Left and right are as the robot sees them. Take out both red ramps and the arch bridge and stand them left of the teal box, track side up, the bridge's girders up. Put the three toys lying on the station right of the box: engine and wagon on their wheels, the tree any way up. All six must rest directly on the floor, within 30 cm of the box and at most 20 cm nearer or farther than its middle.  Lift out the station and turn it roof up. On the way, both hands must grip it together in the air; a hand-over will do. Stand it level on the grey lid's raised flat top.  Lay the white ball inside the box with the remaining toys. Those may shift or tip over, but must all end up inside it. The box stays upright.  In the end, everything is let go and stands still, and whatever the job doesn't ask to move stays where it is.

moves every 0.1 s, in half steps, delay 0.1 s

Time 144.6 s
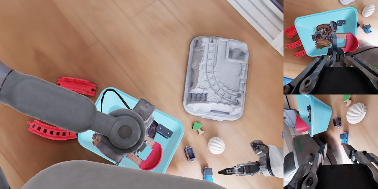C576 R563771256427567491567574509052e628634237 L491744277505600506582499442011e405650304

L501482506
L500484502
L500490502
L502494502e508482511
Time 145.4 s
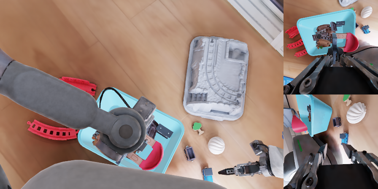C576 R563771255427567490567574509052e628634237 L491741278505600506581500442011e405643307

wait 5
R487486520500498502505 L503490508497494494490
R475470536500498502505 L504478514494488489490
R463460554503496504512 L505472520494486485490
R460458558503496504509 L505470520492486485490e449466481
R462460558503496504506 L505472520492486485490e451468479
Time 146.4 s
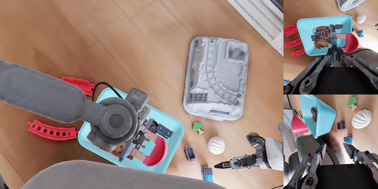C576 R559766261426566489565575510062e628632238 L492737280513599503586490449011e399640305

R462458558503498504510 L505470521494486485490
R464458558502498502509 L505472518492484485490
R462456558503496504506 L505470520492484483490
R462454558503496504509 L505472520492486483490
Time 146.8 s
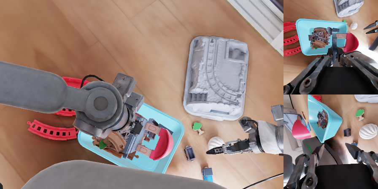C576 R551758272425565487564576512072e628630242 L493731284524597499589478460011e389635299

R464454558503498504508 L503472520492486485490
R464456558503498504506 L505472520494484485490
R467452555504500501508e490472532 L505476521494484485490
R469448555504500501507e492466529 L505478518492484485490
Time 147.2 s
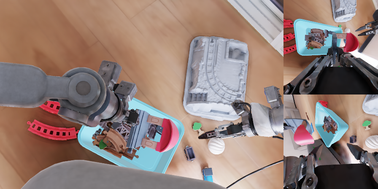C576 R543748284423563487561578513083e626627246 L494725288537593496589464473011e379631291

R473448548504500501505 L503482520492484485490
R478446544506504501505 L501488520492484485490
R480440545508508501500 L501492520490484485490e472508462
R484436545508508501500e503458495 L501494520490484485490e475510463
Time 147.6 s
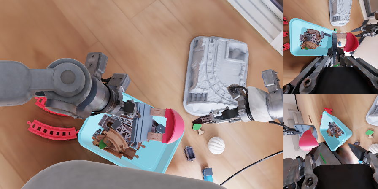C576 R539737293423563492561578514090e626621248 L495721292547588496587452485011e373630284

R488432540510512503500e506454485 L501504520490482485490
R493434535512514500500 L499516518490482485490
R494438527512516500500 L497520519490482487490
R475466522508512501500 L493538519490482489490
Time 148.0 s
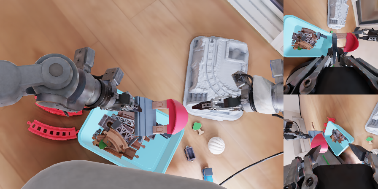C576 R538726299422563502562577514091e628615244 L496721296557582496582443497011e369632278

R464492515506506501500 L492548515491484491490
R463506509e488494532 L487552510491488495490
R471506508502502500500e488492532 L491542509493490495490
R485506506 L495528505495492497490
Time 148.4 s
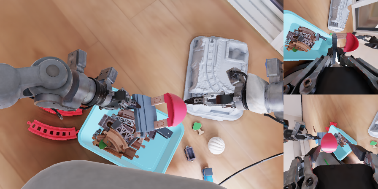C576 R532724303422562508562577514091e628614244 L495729299562578498578438508011e368634276

R486508502 L496522503496494499490
R484510504 L498520502496496499490
R486510502 L496520501496496499490e499518492
R489508506 L498518500495496497490e499518490
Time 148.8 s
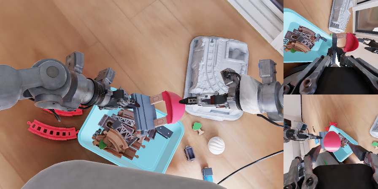C576 R529726303422562508563576514091e627614248 L495732300564577499576437512011e368635276

R489508506e491496521 L498518502
R489508508e489494524 L497518505498496498490
R490508503 L498514500
R497504505 L498510498
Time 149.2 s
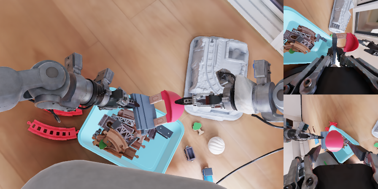C576 R526728303422562509563577514091e625614251 L495735301565576499575436515011e368637275

R501502504 L500506498
R501502504 L501504496
L501504496
L499504496
L499504496
L500504498
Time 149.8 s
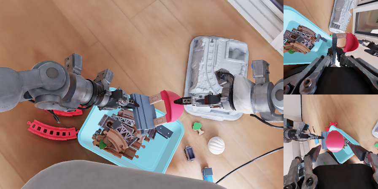C576 R526728303422562509563576514091e625614252 L494736301565576499575436516011e368638275

hold
hold
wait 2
R488510502500502500500
R480518503
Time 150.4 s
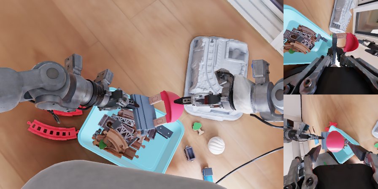C576 R525729304423562510563576514091e624615253 L494736301565576499575436516011e368638275

R478520499498502500500
R486512502
R490510499
R490510501
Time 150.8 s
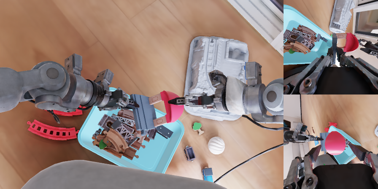C576 R522732304423562510563576513091e623616255 L494736301565576499575436516011e368638275

R488510502500500498500
R488510502
R486508502
R488510500
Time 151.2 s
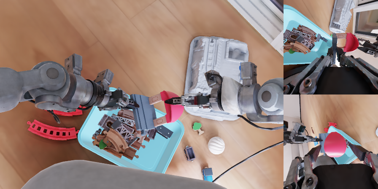C576 R520734304423563510564576513091e622618258 L494736301565576499575436516011e368638275

R492506501500502500500
R498502500500502500460
R498498498500500500460
R498498498500500500460
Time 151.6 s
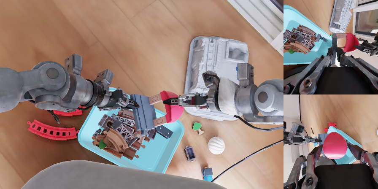C576 R519735305423563511564576512068e621619259 L494736301565576499575436516011e368638275

R500498498500500500460
R500498498500500500460
R500498498500500500460
hold
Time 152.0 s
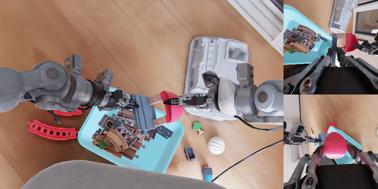C576 R519735304424564511565575512068e621619259 L494736301565576499575436516011e368638275

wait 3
L500500500500498500524
L500500500500498500524
L500500498500500500520
L500500498500500500507
hold
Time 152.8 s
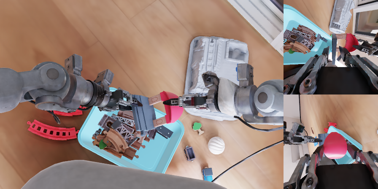C576 R518735304423563510564576512068e621618258 L495736301565576499575436516034e368638275

hold
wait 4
L486484502
L472468502
L459452508
